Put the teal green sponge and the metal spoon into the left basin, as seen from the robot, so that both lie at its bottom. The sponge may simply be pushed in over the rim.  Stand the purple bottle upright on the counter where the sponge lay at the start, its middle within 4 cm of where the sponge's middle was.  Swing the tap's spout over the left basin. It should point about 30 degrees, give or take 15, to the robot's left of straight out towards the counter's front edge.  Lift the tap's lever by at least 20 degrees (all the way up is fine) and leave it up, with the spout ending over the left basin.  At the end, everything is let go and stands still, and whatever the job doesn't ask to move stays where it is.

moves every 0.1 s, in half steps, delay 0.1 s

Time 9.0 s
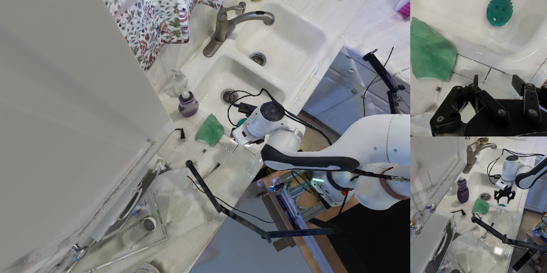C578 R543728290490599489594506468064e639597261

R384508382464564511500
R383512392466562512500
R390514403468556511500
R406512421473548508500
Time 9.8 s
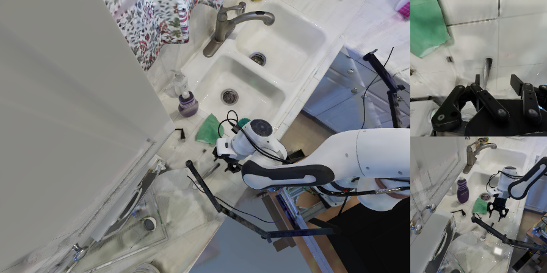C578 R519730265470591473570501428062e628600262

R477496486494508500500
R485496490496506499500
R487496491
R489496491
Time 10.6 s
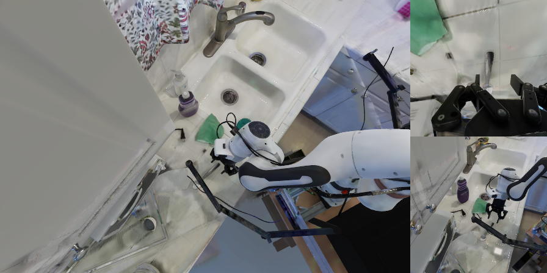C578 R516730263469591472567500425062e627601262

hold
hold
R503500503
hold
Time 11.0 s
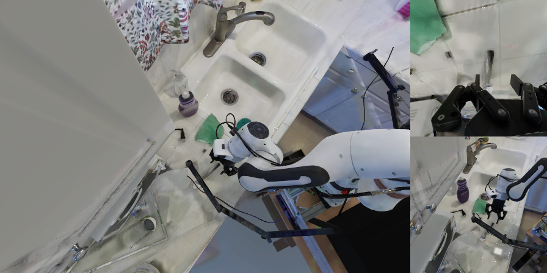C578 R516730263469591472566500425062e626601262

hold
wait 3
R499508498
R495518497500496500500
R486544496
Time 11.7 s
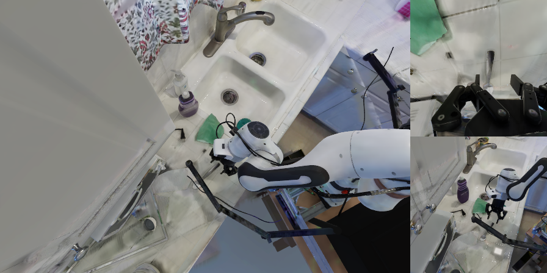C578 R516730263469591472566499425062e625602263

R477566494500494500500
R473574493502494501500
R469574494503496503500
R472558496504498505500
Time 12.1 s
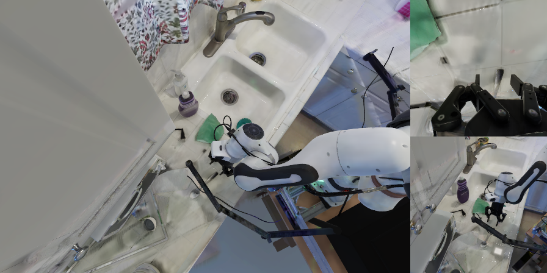C578 R515739262472591470568497427062e620604265

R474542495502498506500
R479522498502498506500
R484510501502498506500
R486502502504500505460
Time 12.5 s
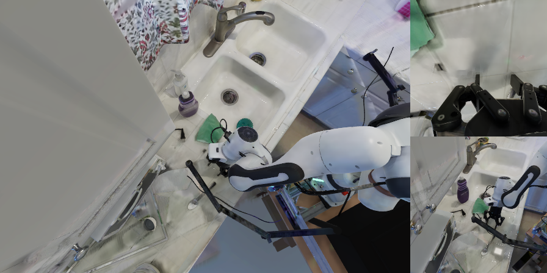C578 R513744261472591470569497427062e615607267

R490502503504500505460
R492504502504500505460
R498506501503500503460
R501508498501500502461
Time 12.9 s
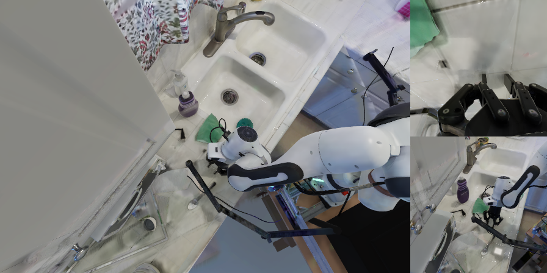C578 R511743262470591471568499427029e615608267

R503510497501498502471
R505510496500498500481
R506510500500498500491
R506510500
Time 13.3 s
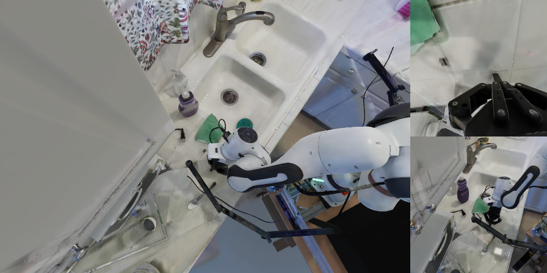C578 R511743261469591471569500427000e615608267

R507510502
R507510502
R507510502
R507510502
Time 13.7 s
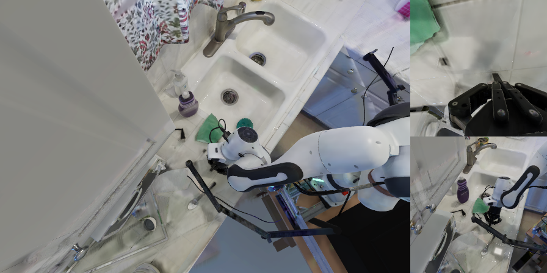C578 R511743261469590471569500428000e615608267

R507510502
R507510502
R507510502
R507510502
R507510502
R507510502
R507510502
R507510502
R507510502
R507510502
R507510502
R507510502
R507510502
R507510502
R507510502
R508500500501500498514
R508490500501500498507
R512472492500502500522
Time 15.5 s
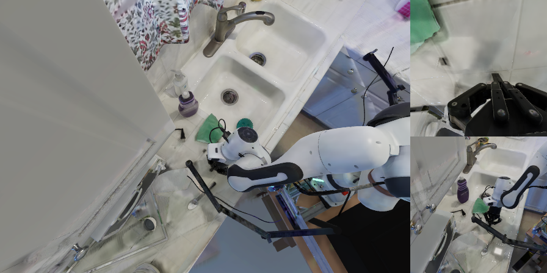C578 R511743261469590470569500428012e615607267

R515452487500504500513
R521440465497510503532
R526432445493514506522
R530434433494518508526
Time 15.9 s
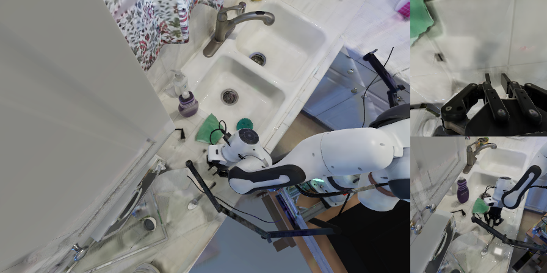C578 R511740257468589469568499426037e617606265

R533440434495518510517
R532452451498514509516
R526460467500510508511
R518468489502506506500
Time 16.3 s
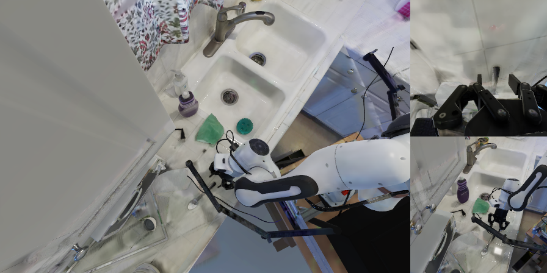C578 R515736246463587468562498422058e621603261

R511472503503504503500
R507474508
R505474509
R505476509
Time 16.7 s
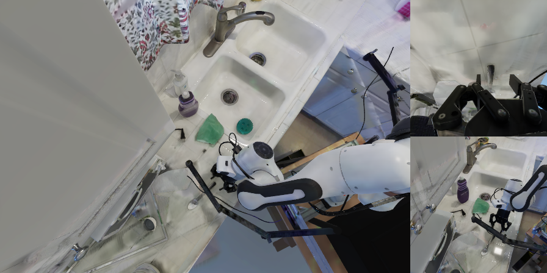C578 R516735245462587468562498421058e623602260

R505476509
R504478507
R504482505
R504490501
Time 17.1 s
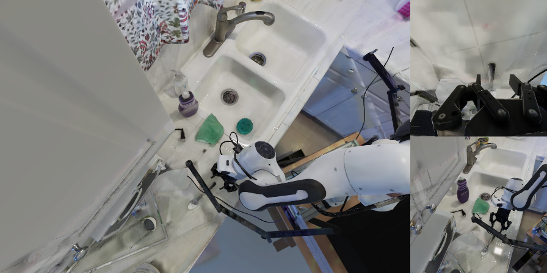C578 R516732247461587469561500421058e625602259

R504498499
R501504498
R499506498
R498506501
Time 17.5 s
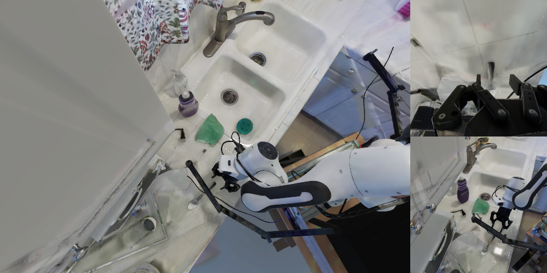C578 R516732246460587470560500420058e626601259

R496504501
R496504499
R498504499
R497504497
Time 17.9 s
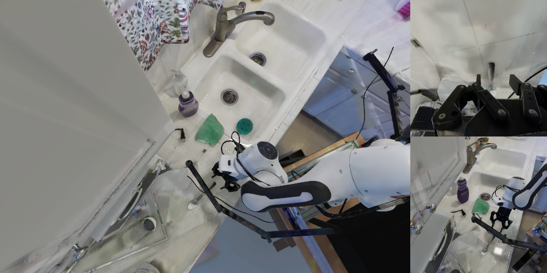C578 R516732247461587470561500420058e626601259

R497504497
R497504497
R495502497
R495500497
R495498497
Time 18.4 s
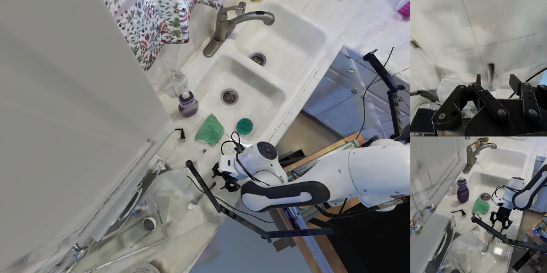C578 R517732247461587470561500421058e626601259

R495498497
R496498499
R496498499
hold
hold
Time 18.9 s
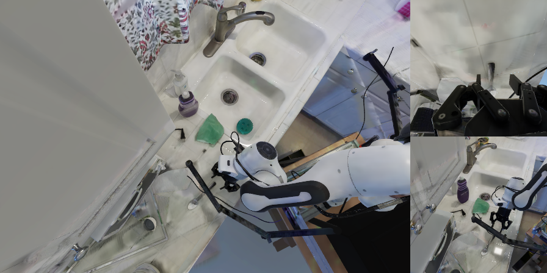C578 R516732246461587470561500421058e626601259

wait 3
R497508497
R492516494
R478538483501498502500
R467556474
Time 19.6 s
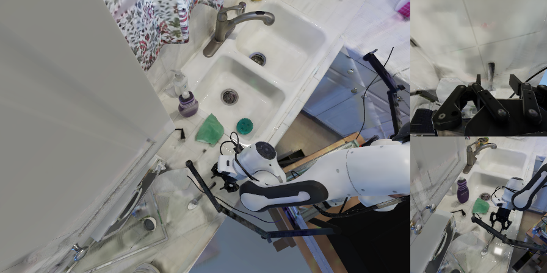C578 R516733245462587469561498421058e623602260

R461562474
R460562476503498503500
R464550483
R469536488
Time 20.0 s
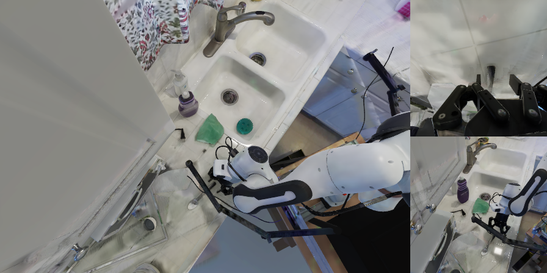C578 R512741241463587467562497422058e616606262

R477520494504500505500
R485510498504502505500
R490504501506502505460
R495504504506502505460
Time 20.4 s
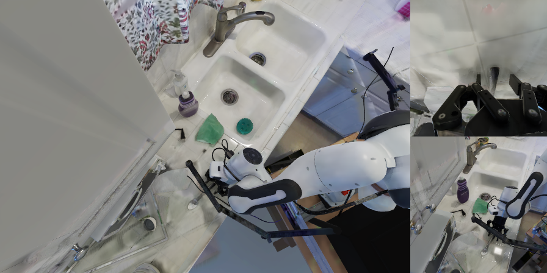C578 R509743240463587467562497422056e612609263

R497504503506502505460
R500508500505500503460
R503508497503500503465
R505510496502500501475
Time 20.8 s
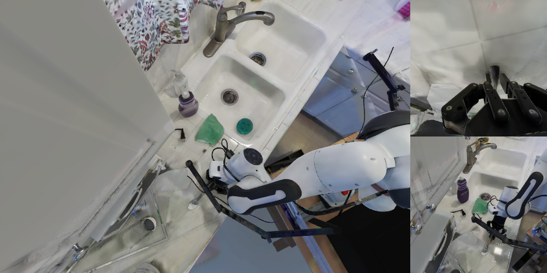C578 R508743241461587469562499422021e612609263

R505510496502500499479
R506510498501498498480
R506510500499498498480
R506510500
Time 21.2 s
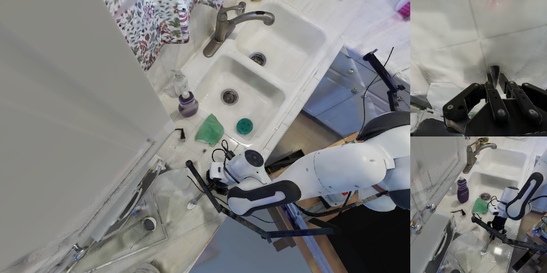C578 R508743241460586469562501422020e613608263

R507510502
R507510502
R507510502
R507510502
R507510502
R507510502
R507510502
R507510502
R507510502
R507510502
R507510502
R507510502
R507510502
R507510502
R507510502
R507510502
R512502507
R517494510
R533476526
R547458540499502498490
R567448572501504496490
R578440596499506496490
R590430624499510498490
R598424642499512498490
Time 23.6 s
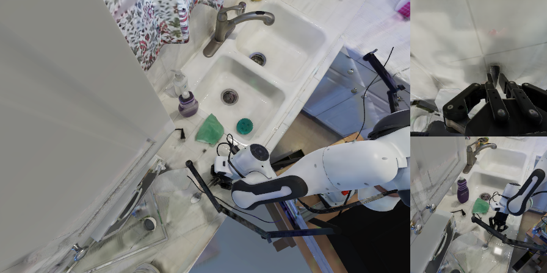C578 R515741251461588471559500419020e619605263

R606422650499514498490
R611420653499514498490
R611424653501516496490
R609428654501518496490
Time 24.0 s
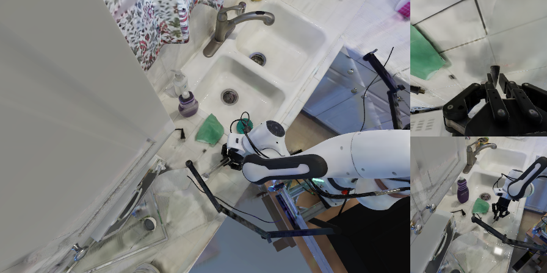C578 R528734275460588476552500415020e631600262

R598434657502524491490
R588442660501532489490
R570450663500542485490
R556458665497550484490
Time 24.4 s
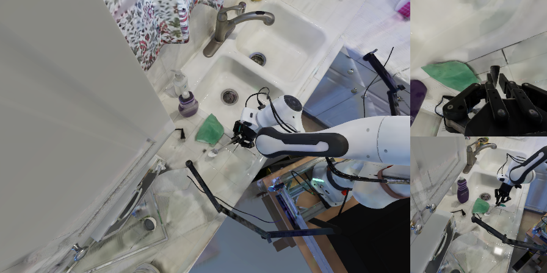C578 R539728300460590484539501408020e639597263

R537466668497558482490
R519470674497562482490
R505480676497566482490
R498490678496568480490
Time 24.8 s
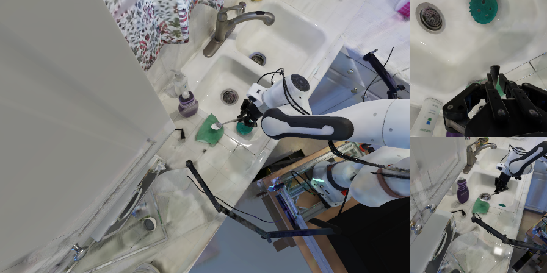C578 R544725325464593496512500401020e639598267

R494510664497562482490
R492526650497556484490
R494550623496546487490
R495566604497538490490
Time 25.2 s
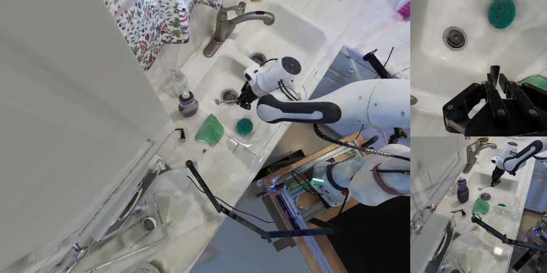C578 R543729345471596504485499401020e632602277

R496594578500528492490
R495614560501522496490
R496638543503514495490
R495654533501510498490
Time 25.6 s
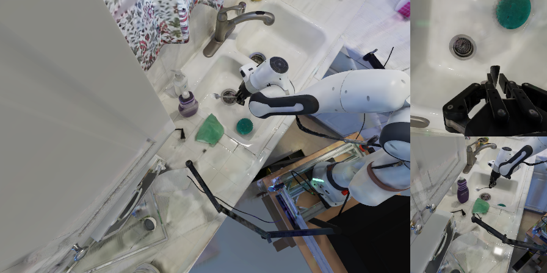C578 R543746352475597506474499403020e623611288

R491660528502508499490
R486660525
R486644525
R486630529
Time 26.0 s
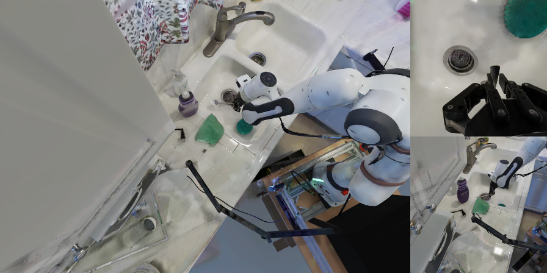C578 R543773352477597506472500404020e613624299

R486600531
R487578533
R486548531
R486526529
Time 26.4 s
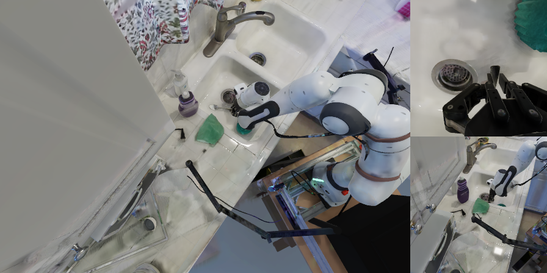C578 R543790352477597507471500404020e608636306

R487504527
R491492526
R492484523501498502529
R494482523501498502529
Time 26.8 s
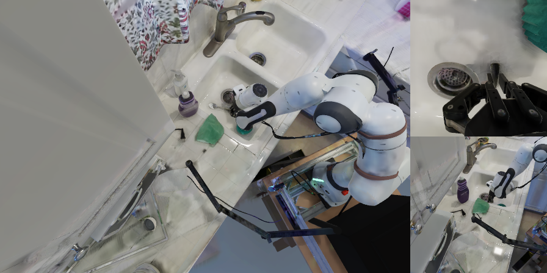C578 R542792353476597507471500404020e607640308

R496482522501498502529
R497482520501500502520
R499484517501500502510
R501486510
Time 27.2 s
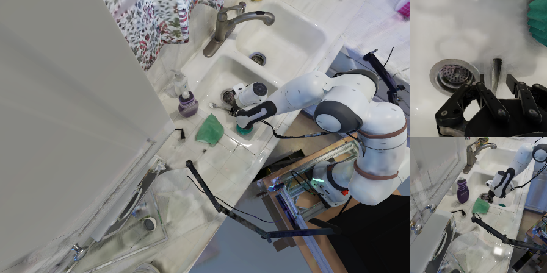C578 R542791356475597508472501404049e607640309

R501490502
R501492496
R500494492
R500494494
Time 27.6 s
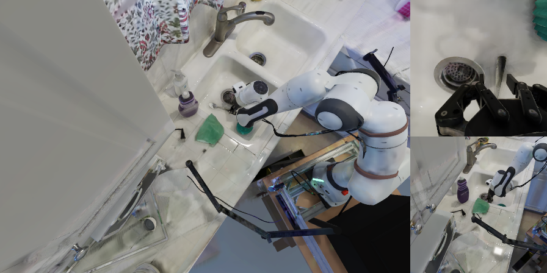C578 R541791357475596508472500404048e608640310

R503494495
R505496496
R505498496
R505498496
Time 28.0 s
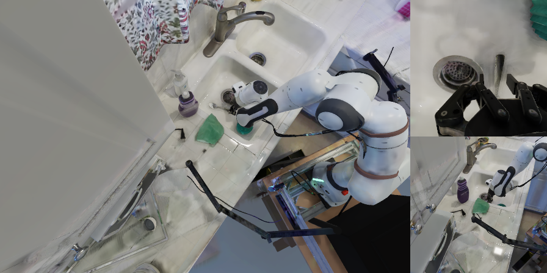C578 R541790356475596507472500404048e608639310

R505500496
R505500496
R506500498
hold
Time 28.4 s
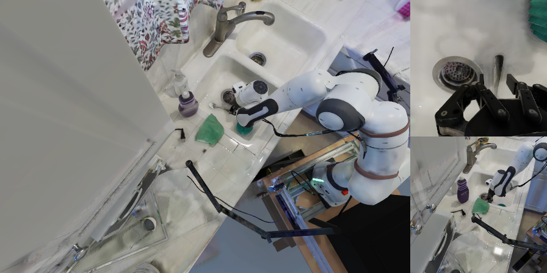C578 R541790356475597507472500404048e609639309

hold
hold
hold
hold
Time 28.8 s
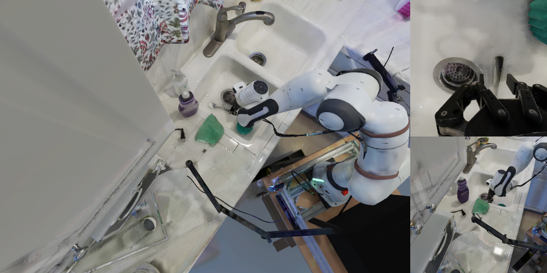C578 R542790356475597507472500404048e609639309

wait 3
R498492501
R498482501
R498454501
R500430500
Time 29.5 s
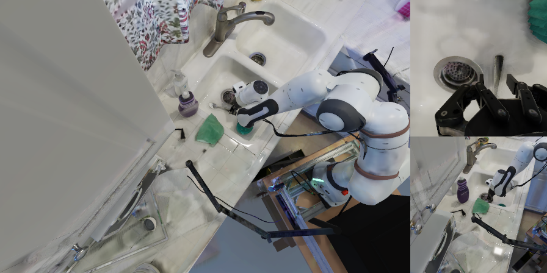C578 R541788356475597508472500404048e609636308

R498394494499498504500
R497366490498496509500
R495340483499494517511
R494326479498494523511
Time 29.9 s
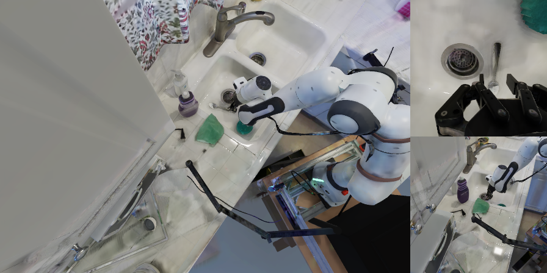C578 R538772357471595509472500404050e615627305

R491320476501490531515
R488322472502486537506
R480344466504484543511
R483384476505486538506
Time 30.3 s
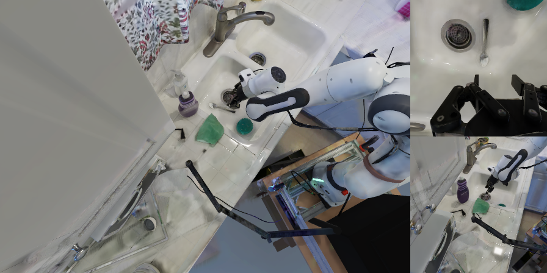C578 R534746352455589506477495403066e631616302

R470392477508486543505
R474424491508492535500
R447412484509490552505
R427398480509488566505
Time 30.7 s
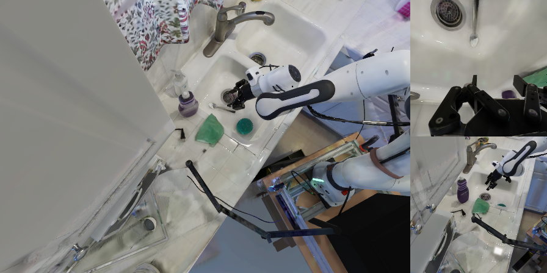C578 R531734347441581505485495401072e647615307

R406382471509484581509
R397368476508482591505
R398366486507486594508
R403364495505488594500
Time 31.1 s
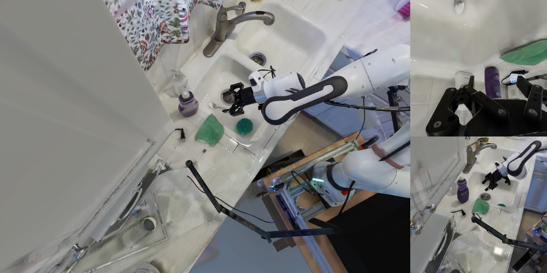C578 R519721336419559498500497400082e660631321

R418378505502494585505
R434390515501498575500
R451410533500504558500
R465424546501508546500
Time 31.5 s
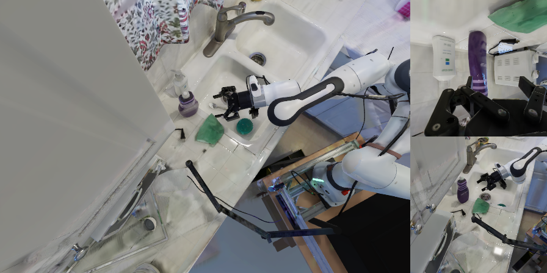C578 R508710328405531489511498401087e669657334

R481442556503510530500
R491454561504512522500
R497462561504512513500
R501468560505512511500
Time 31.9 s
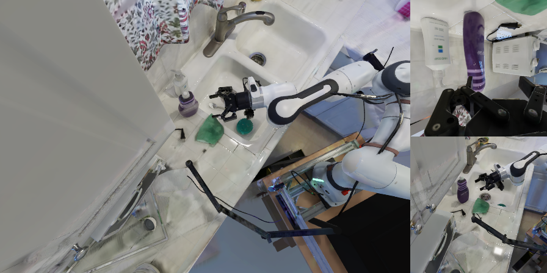C578 R506706327403522488512497401087e670669336

R503470560505512509500
R503472560505512509500
R504478551502510508500
R504488534502508506500
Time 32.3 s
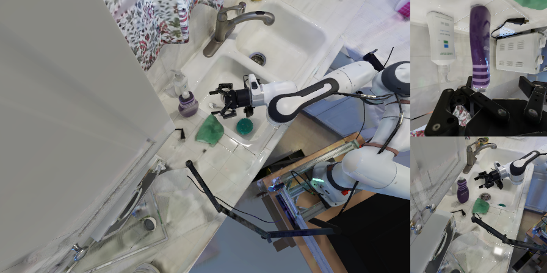C578 R506703333402519492508499400087e671671336

R503496516
hold
R496500495
R498500494
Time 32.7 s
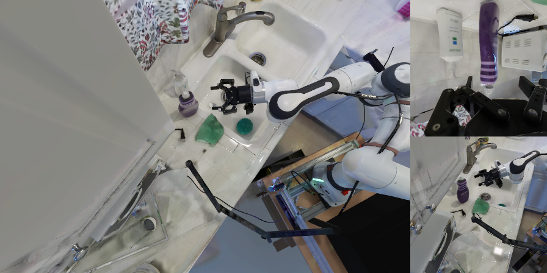C578 R506702335402517494506500400087e672673336

R498500494
R498500494
R498502494
R499502496
R499502496
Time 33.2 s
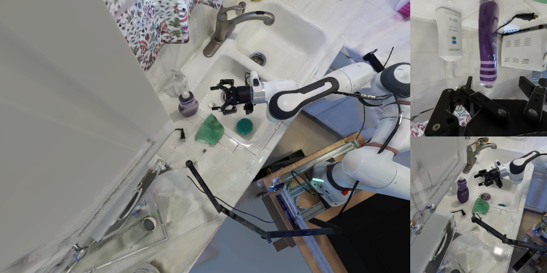C578 R506702335402517494506500400087e671673336

hold
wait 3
R494504502
R485506500
R461512501
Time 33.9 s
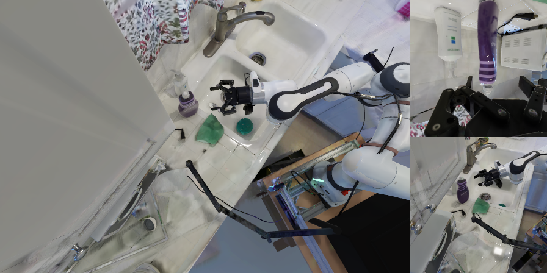C578 R505702334402517494506500400087e670673336

R438518503
R410520507
R390522509
R384518509
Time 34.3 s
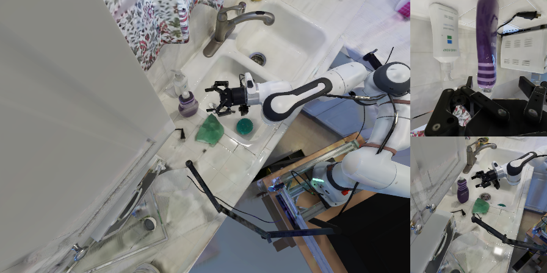C578 R497703333402517493507501400087e661673337

R384516509
R399516511
R415516514
R438518516
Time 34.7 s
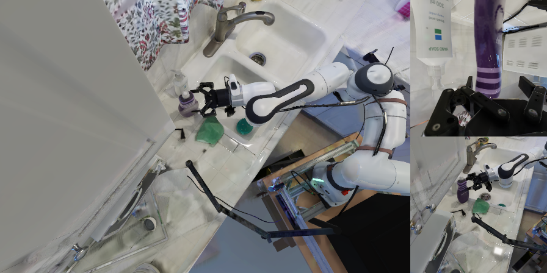C578 R481703331402517493507502400087e647674336

R456518519
R474520518495502497500
R486520517495502497500
R493522512495502497460
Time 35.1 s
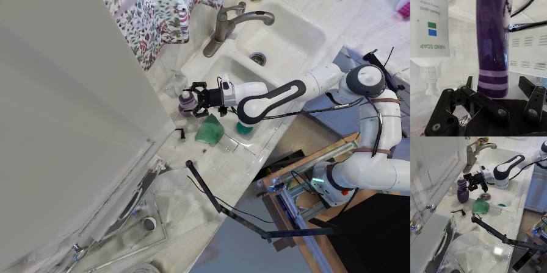C578 R476703332402517494506502400087e642674336

R495522510495500497460
R496522509493500498460
R496522509493500498460
R495518506495500497460
